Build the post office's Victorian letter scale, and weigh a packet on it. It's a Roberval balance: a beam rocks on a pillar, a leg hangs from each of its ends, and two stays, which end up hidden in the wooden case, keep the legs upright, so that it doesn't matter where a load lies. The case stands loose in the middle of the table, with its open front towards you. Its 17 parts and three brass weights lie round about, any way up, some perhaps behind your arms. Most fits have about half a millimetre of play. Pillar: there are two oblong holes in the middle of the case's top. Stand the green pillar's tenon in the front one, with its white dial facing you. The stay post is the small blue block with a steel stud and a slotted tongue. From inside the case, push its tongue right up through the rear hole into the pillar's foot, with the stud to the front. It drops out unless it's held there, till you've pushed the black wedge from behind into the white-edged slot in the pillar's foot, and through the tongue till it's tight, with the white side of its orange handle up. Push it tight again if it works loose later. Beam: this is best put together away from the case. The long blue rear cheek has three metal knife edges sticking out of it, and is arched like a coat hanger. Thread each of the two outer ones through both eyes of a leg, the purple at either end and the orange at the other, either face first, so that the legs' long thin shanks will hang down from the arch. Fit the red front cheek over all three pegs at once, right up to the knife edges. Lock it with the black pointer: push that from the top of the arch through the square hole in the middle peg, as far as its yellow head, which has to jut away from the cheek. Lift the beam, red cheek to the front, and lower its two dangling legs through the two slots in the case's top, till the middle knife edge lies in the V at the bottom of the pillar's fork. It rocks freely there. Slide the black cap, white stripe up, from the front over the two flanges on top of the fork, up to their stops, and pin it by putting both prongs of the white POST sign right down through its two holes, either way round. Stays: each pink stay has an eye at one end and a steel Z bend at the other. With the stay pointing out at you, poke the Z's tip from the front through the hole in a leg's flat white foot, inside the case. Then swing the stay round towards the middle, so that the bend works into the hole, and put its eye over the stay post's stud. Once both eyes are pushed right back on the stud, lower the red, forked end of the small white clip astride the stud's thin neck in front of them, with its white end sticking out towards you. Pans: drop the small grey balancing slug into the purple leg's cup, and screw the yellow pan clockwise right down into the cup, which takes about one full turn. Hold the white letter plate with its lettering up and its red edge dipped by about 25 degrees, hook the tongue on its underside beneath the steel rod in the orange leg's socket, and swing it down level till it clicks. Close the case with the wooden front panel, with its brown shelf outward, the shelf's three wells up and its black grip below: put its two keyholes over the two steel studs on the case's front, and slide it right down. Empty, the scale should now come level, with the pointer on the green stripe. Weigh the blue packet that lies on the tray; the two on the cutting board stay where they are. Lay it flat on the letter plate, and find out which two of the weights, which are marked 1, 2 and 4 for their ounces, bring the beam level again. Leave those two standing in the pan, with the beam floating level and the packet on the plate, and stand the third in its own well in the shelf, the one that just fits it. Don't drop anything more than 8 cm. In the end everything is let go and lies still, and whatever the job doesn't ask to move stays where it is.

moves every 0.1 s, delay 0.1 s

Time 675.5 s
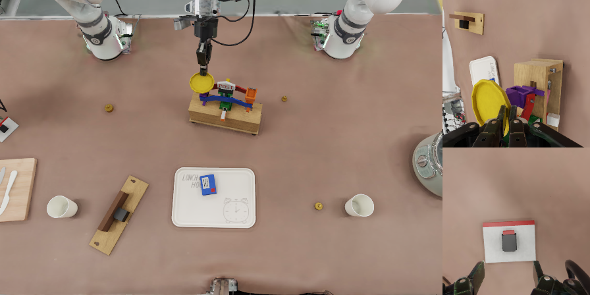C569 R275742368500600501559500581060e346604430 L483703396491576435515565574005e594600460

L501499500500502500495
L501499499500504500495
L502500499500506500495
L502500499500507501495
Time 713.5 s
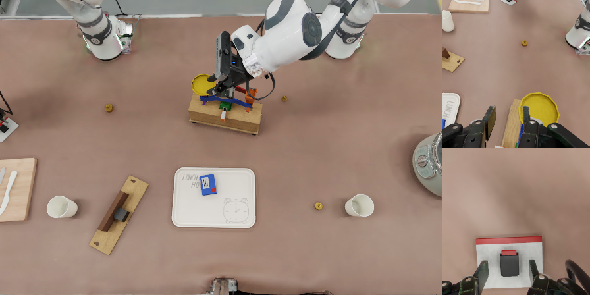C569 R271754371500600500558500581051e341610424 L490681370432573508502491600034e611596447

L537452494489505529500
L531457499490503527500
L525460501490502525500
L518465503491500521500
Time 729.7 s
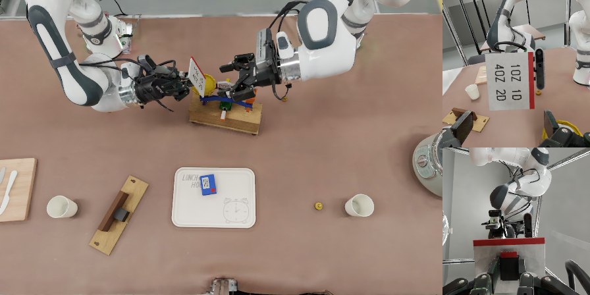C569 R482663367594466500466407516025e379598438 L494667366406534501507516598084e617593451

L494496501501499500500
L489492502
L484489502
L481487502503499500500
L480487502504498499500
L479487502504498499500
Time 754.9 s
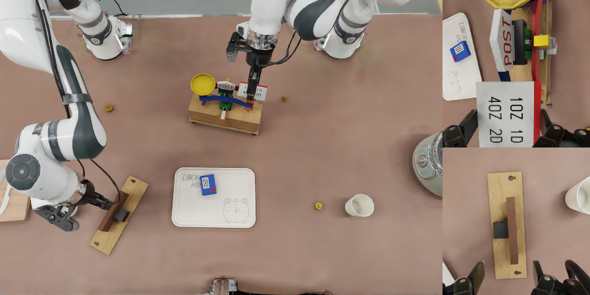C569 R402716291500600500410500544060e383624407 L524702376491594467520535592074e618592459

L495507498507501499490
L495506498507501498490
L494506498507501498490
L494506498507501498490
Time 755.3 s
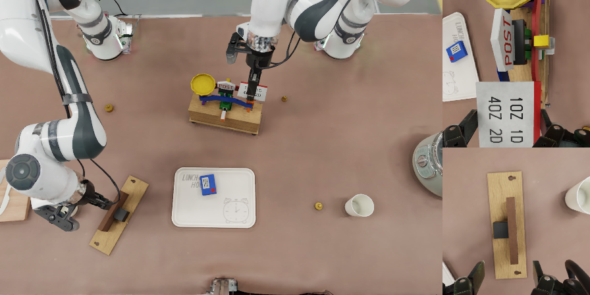C569 R402716291500600500410500544060e383624407 L524703376492595469521532593074e618592459

L494507498507501498490
L494507498507501498490
L494507499507501499490
L494506499508501499490
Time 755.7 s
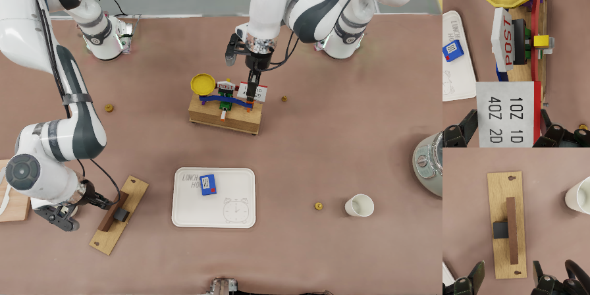C569 R402716291500600500410500544060e383624407 L524703376493596472521529594074e617592458

L494506499508502499490
L494506498508502499490
L494506498507502499490
L494506498507501499490
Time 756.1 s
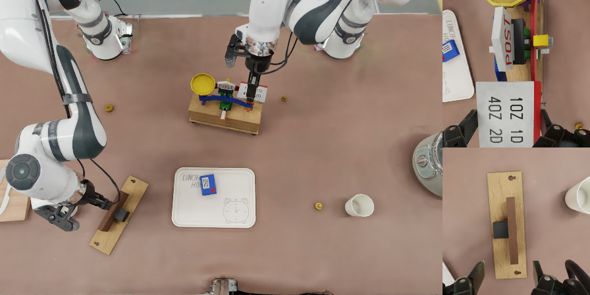C569 R402716291500600500410500544060e383624407 L524703376494597476521525594074e616593457

L494506499507501499490
L494506499507501499490
L494506499508501499490
L494506499508501499490
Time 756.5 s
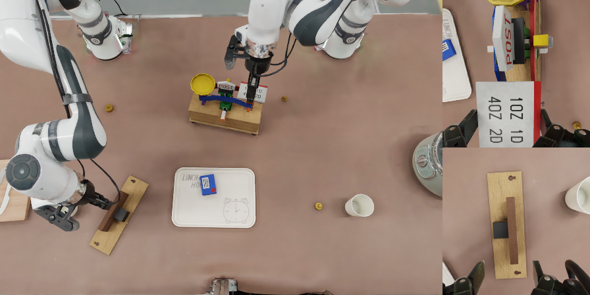C569 R402716291500600500410500544060e383624407 L524703376495598478521522595074e616593456

L494506498508502499490
L494506498508502499490
L494507499508501499490
L494508499508501499490
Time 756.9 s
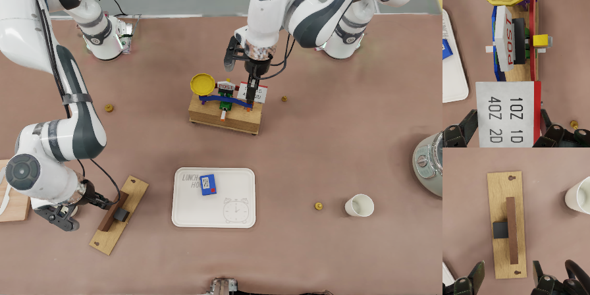C569 R402716291500600500410500544060e383624407 L524703376496598482522519596074e615593454

L493510500508501499490
L493512501508501499490
L493514502509501499490
L493516502509501499490
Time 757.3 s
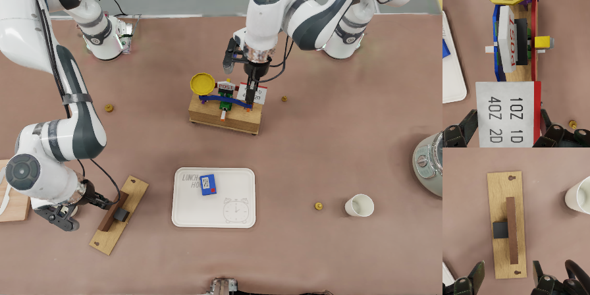C569 R402716291500600500410500544060e383624407 L523704375496599484522516596074e614594453

L494517503509501499490
L494517503509501499490
L494515504508501499490
L495513504507501499490
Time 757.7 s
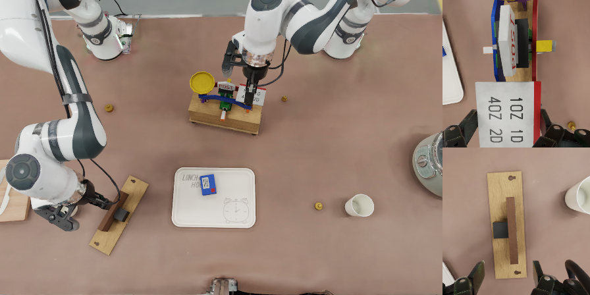C569 R402716291500600500410500544060e383624407 L523706375497599487522513597074e613594451

L495511504507501499490
L496510504507501499490
L496510504506501500490
L496510504506501500490
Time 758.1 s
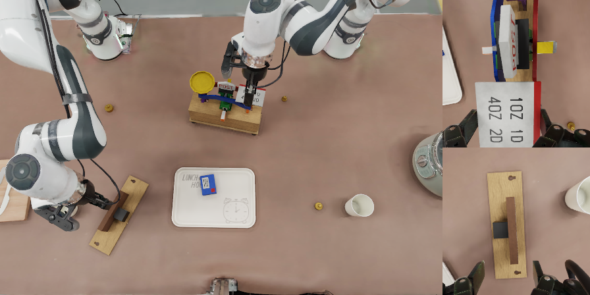C569 R402716291500600500410500544060e383624407 L523706375497599488522513597074e612595450

L496510504506501500490
L496510504506501500490
L496510504506501500490
L496510504506501500490
L496510504506501500490
L496510504506501500490
L496509504505501499490
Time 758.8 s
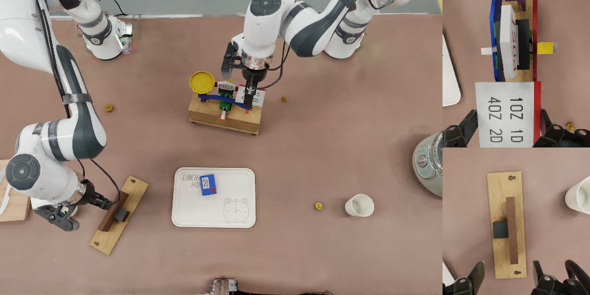C569 R402716291500600500410500544060e383624407 L522707375497599490522511597074e612595449

L497506504503501499490
L498506505
L498506505
L498506505
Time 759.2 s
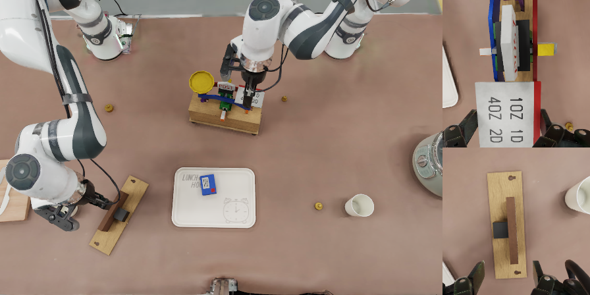C569 R402716291500600500410500544060e383624407 L522707375498600491523509597074e611595448

L498506505
L498506505
L498506505
L498506505
L498506505
L498506505
L498506505
L498505505500500500490
L498504505498500501490
L499503504497500501490
L499502504495500501490
L499501504494500501490
L499500504492500501490
L500500504491499502490
L501499503490499502490
L502498503489499502490
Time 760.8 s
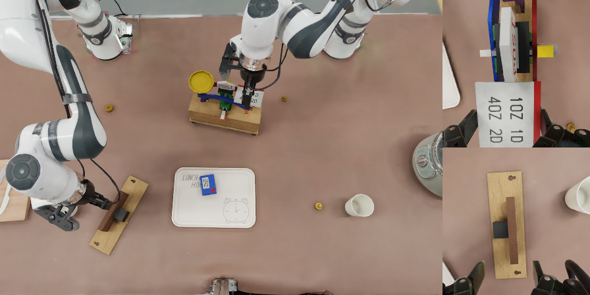C569 R402716291500600500410500544060e383624407 L521707375497599489523511597074e611595449

L502497502489500502490
L502496501489500503490
L502495499489500503490
L503494498488499503490
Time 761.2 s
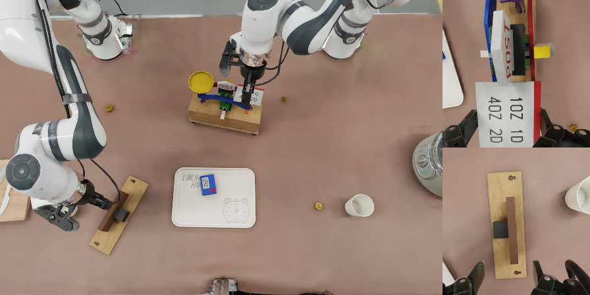C569 R402716291500600500410500544060e383624407 L521708376496599484523517596074e612595451

L503493498488499502490
L503491498488499503490
L503490497488500503490
L502489496488500504490
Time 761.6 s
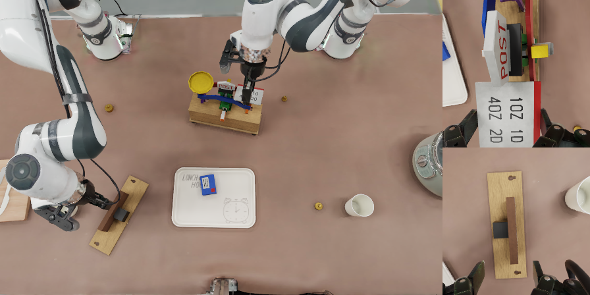C569 R402716291500600500410500544060e383624407 L521708376497598479523521595074e613594452

L502488496488500504490
L503487496488500504490
L503486495488500504490
L503485495488500503490
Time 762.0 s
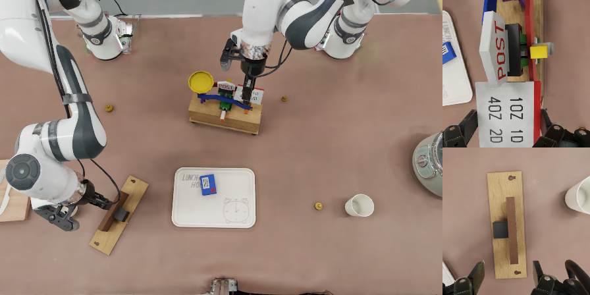C569 R402716291500600500410500544060e383624407 L521708376496596474523527594074e614594453

L503485495488500503490
L503484495488500504490
L503484496488500504490
L504483496488500504490
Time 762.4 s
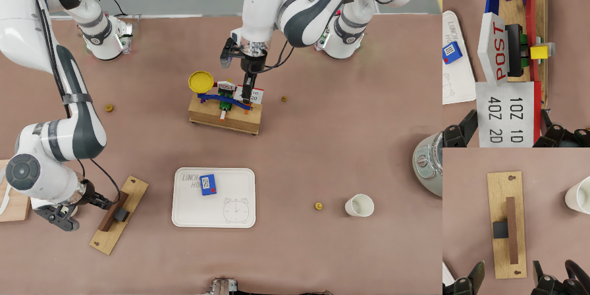C569 R402716291500600500410500544060e383624407 L521707376495595468523532592074e614593454

L504483496488500504490
L503482493490500504490
L502480490492500504490
L502477490493500503490
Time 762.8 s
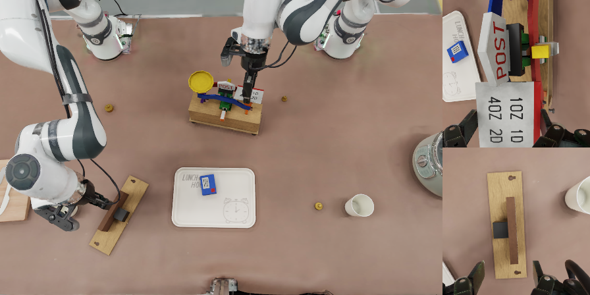C569 R402716291500600500410500544060e383624407 L521707376495593464522536590074e615593455

L502473490493500503490
L502469491493500503490
L502467491493500503490
L502466493493500503490
